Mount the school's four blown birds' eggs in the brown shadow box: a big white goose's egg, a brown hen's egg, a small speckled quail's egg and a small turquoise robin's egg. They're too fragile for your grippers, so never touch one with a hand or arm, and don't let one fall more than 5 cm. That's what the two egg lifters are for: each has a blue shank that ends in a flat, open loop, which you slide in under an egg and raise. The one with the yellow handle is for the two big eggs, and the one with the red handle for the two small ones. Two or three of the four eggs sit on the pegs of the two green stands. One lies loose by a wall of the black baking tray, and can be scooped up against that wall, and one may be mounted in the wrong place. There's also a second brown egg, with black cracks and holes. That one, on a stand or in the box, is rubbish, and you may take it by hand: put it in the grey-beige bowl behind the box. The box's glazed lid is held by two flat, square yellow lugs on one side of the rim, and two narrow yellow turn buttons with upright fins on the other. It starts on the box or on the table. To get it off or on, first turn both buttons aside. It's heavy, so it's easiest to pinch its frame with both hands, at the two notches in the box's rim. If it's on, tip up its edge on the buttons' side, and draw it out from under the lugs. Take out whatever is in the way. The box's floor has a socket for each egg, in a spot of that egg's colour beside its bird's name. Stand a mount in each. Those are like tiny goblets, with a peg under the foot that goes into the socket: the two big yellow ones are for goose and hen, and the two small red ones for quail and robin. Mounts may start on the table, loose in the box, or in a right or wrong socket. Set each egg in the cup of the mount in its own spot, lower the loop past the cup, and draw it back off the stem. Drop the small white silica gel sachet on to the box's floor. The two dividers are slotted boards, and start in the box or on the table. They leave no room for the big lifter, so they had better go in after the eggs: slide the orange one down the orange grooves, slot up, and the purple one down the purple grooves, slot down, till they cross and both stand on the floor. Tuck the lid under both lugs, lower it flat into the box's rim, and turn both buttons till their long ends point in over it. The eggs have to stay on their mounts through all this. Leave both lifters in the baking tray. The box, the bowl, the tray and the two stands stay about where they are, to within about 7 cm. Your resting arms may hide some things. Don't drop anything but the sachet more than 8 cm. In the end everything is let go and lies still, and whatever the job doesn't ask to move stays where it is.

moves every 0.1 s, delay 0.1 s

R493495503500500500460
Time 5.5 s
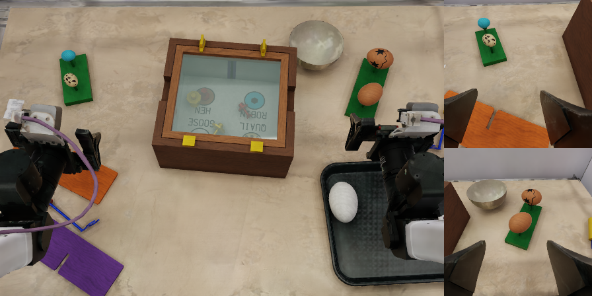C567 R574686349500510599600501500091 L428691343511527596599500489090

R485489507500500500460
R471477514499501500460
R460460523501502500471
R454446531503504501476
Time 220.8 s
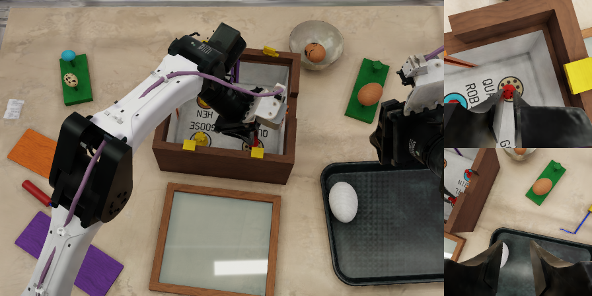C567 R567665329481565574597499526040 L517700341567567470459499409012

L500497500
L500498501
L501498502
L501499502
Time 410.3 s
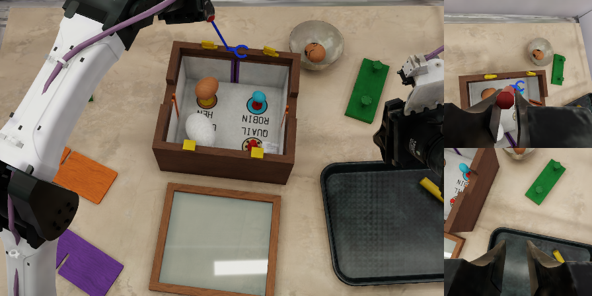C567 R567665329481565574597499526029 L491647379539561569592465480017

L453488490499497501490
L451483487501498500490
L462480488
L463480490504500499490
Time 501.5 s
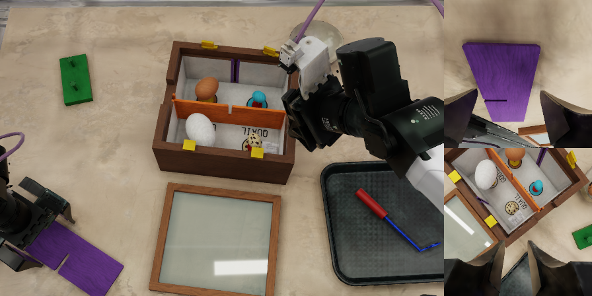C567 R530662332451572549571500571033 L418711293501600499552500585090

R500498501 L501506495495500499500
R500498501 L500505496496500499500
L500505496496500499500
L500505497496500499500
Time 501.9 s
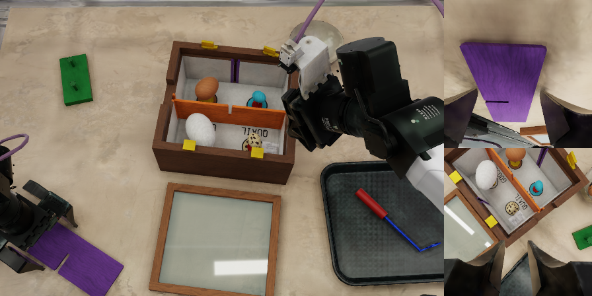C567 R530662332451571549571500571033 L419713291502600494553503585090

L500500500500500500500
hold
L500499499
L499498499
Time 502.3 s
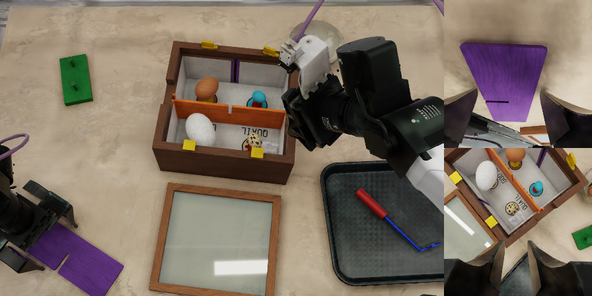C567 R530662332450571550571500571033 L419713291503600494553504585090

L499498499
L499498500
L499498499500500500474
L499498500500500500474
L499498499500500500481
L499498500500500500490
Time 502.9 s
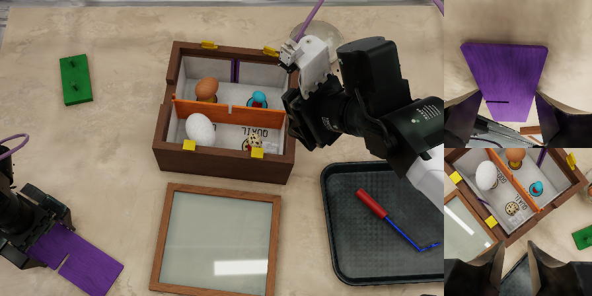C567 R530662332450571550570500571033 L419713291503600494553504585075

L499498500500500500490
L499498500500500500490
L499498500
L499498500
L499498501
L500498501
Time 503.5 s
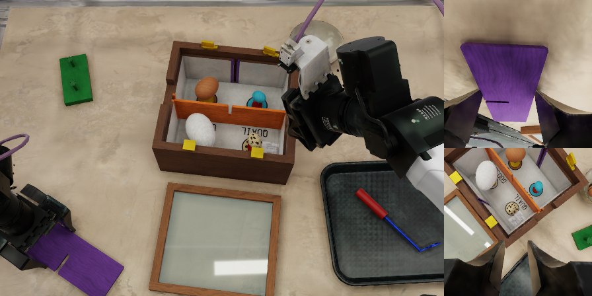C567 R530662332450571550570500571033 L419713291503600493553505585075

L500498502
L499498502
L499499502
L499499502
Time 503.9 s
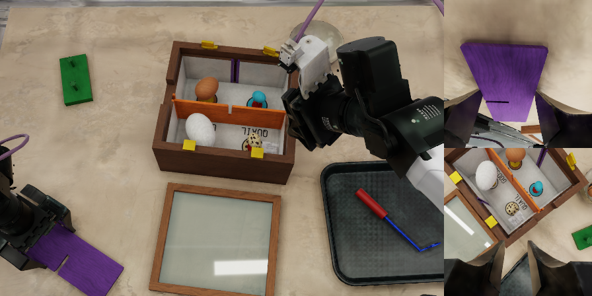C567 R530662332450571550570500571033 L419713291503600493553504585075

L500499502
L500499502
L500499502
L499499502
L499500502
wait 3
L500496501
L500493501
L500489500
L500488499
L501484497
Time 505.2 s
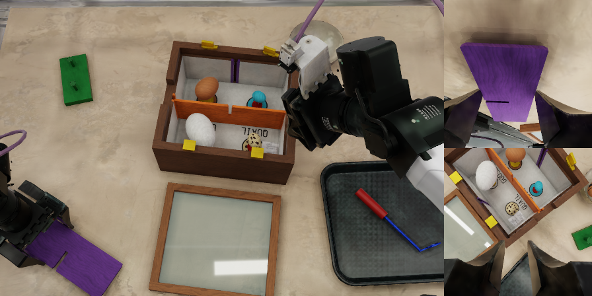C567 R530662332450571550570500571033 L418711292502600495553503585075

L501481496
L502480495
L501481495
L502488494
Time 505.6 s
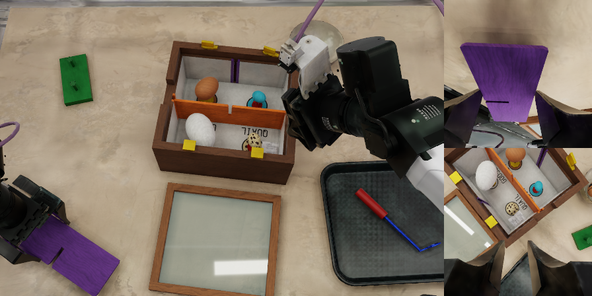C567 R530662332450571550570500571033 L418705293502600496553502585075

L502494493
L502499494
L501500495
L501500497
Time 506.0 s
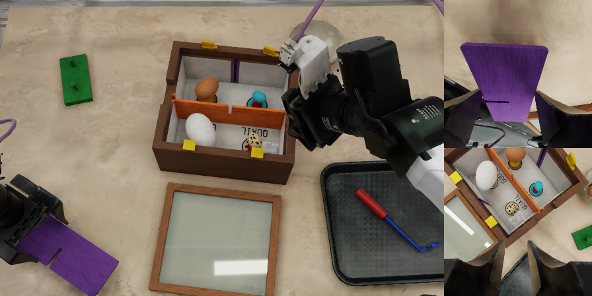C567 R530662332450571550570500571033 L419703292502600494553503585075

L501500498
L501500498
hold
hold
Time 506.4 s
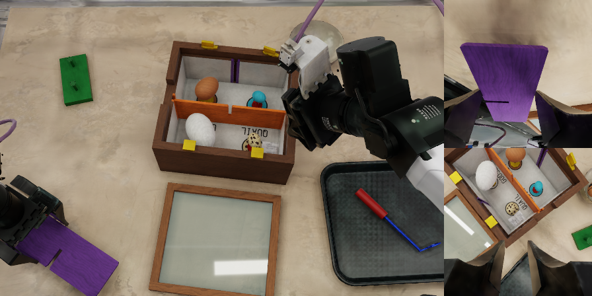C567 R530662332450571550570500571033 L419703292503600494553504585075

hold
R494499494497502502500 L508496501502501497490
R488498488494503505500 L515491503503503495490
R481496481490505508500 L524486505505504492490
R476495474486506509500 L531482507506506489490
R474494470484507511500 L535480509507506487490
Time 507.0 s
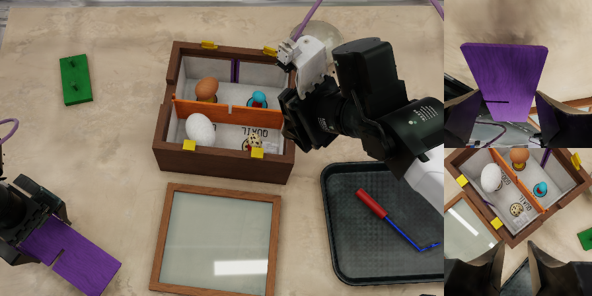C567 R527661330449571548572505570033 L422700292505600496556500583075

R474495469483507511500 L537478510507505486490
R474497467481508511500 L538478509506505485490
R474496466481508511500 L538478509506504485490
R474494467481508512500 L539478509506504484490
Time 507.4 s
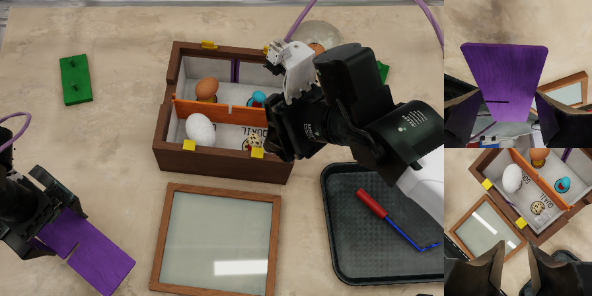C567 R519659323444572541574520564033 L431694294516599503562488578075

R474494467481508512500 L539478510507504484490
R475493468481508512500 L540477510507504484490
R474493468482508511500 L540476511507504484490
R474492467482508511500 L540475512507504484490
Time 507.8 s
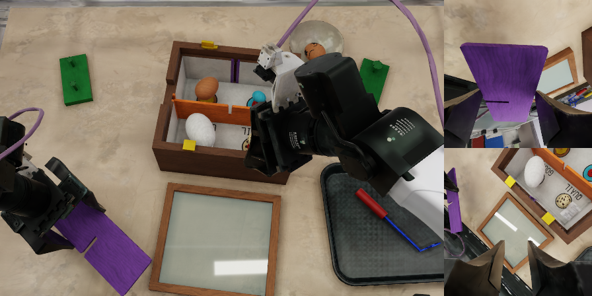C567 R511658315439572534574537556033 L440689296527596507564476573075

R474492468482508511500 L539475512507504484490
R474492468482508512500 L539475512507505483490
R474492470482509512500 L540474513508505483490
R474493470482508512500 L541473515509505483490
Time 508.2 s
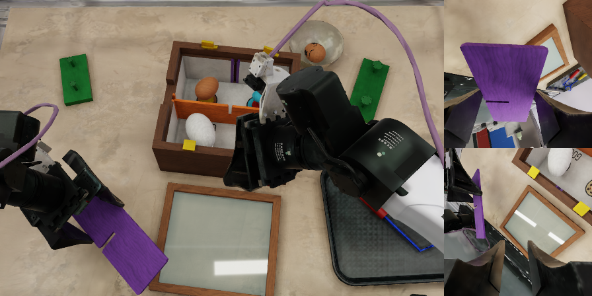C567 R503655306434570527573552545033 L450683297539592509565466568075

R474496471482508512500 L541472517510505483490
R476500473482508510500 L541471518511505482490
R480503476484507508500 L540472518510504482490
R486505482487505505500 L532477516509503485490
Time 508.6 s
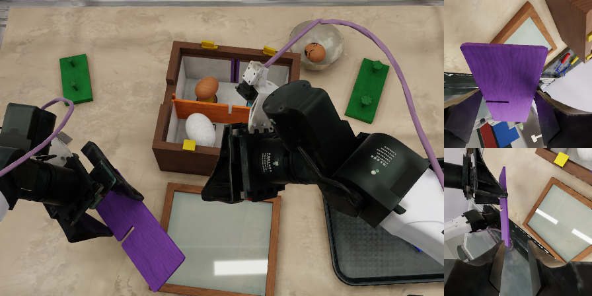C567 R496651299427565522568565533033 L459678299549586511565455561075

R493507489491504503500 L529477515508503486490
R498508493494503501500 L527478515508503487490
R499510494495502500500 L527478514508503487490
R500511494496501499500 L525480513508503488490
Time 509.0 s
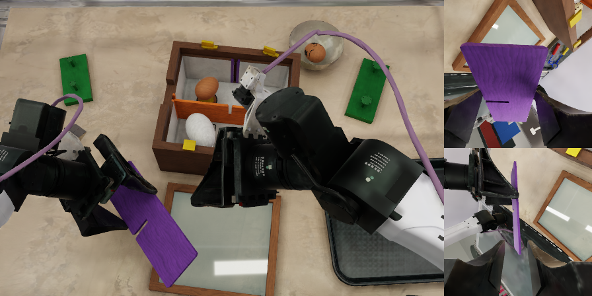C567 R493650297425563521567570526033 L466674300557581514562447558075

R500511494497500499500 L522482512507503489490
R501510495 L520483512506502490490
R500505497 L519483512506503490490
R500501499 L519483511506503490490
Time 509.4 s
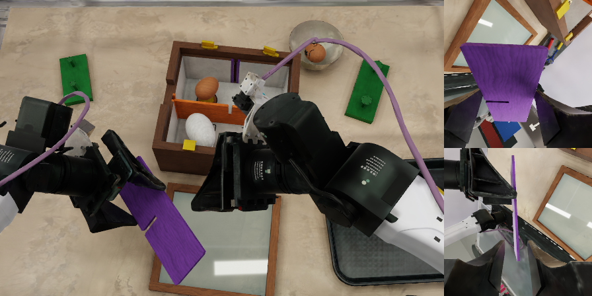C567 R493653296426565519568570524033 L469672301561578515561443555075

L519484511506503491490
L518486510505503491490
L515487510505502492490
L513488510504501493490
